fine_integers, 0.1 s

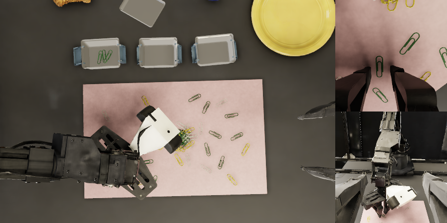R -3 -181 323, -2 100 8, 100 1 2, 62. L -44 96 14, 0 1 -100, -75 -66 -1, 21. Camera 3 -3 862, 7 2 -100, 0 -100 -2
-263,-18150,32328,-11291,-11676,-12484,6247,-4356,9641,1430,-28554,12810,84,2074

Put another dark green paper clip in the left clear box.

-259,-18146,32350,-11291,-11676,-12484,6246,-4435,9727,1230,-28519,12882,101,304
